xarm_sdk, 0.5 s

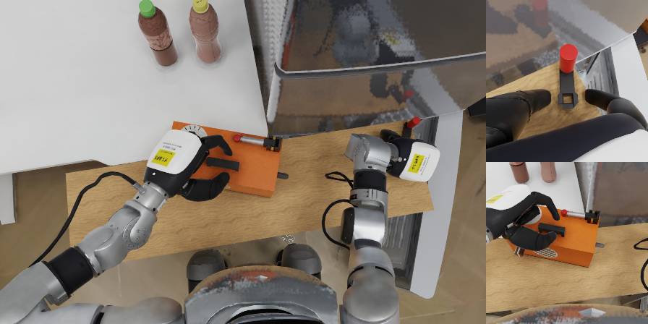R 341 -387 13, 59 -28 -76, -36 -93 6, 41, tips -19 95 191, -20 150 198, -18 100 111, -38 101 108, -57 106 101. L 271 48 156, 1 -78 -63, 96 -16 21, 33, tips 10 98 191, 12 147 196, 12 102 112, 31 108 109, 50 113 101. Camera 117 22 891, 21 -1 -98, -5 -100 0
right.set_servo_cartesian([341.3, -387.0, 13.2, 175.3, -40.2, -18.3])
right.set_gripper_position(339)
right.move_thumb(-18.5, 94.7, 190.6)
right.move_index(-19.6, 149.5, 198.2)
right.move_middle(-18.2, 100.4, 110.6)
right.move_ring(-37.6, 101.2, 107.5)
right.move_little(-56.7, 105.7, 101.2)
left.set_servo_cartesian([271.3, 48.1, 155.9, 161.6, 48.7, 66.6])
left.set_gripper_position(272)
left.move_thumb(10.0, 97.9, 191.0)
left.move_index(11.7, 146.8, 196.4)
left.move_middle(12.4, 102.3, 112.4)
left.move_ring(31.4, 108.0, 109.3)
left.move_little(49.5, 113.3, 101.3)

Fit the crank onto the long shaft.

right.set_servo_cartesian([341.5, -387.0, 13.3, 175.1, -40.2, -18.1])
right.set_gripper_position(248)
right.move_thumb(-18.6, 95.0, 190.5)
right.move_index(-19.5, 148.2, 197.8)
right.move_middle(-18.3, 100.3, 110.8)
right.move_ring(-37.6, 101.3, 107.4)
right.move_little(-56.8, 105.6, 101.4)
left.set_servo_cartesian([271.1, 48.0, 155.8, 161.5, 48.7, 66.5])
left.set_gripper_position(327)
left.move_thumb(10.0, 98.5, 190.7)
left.move_middle(12.3, 102.3, 112.3)
left.move_ring(31.4, 108.0, 109.2)
left.move_little(49.5, 113.3, 101.2)
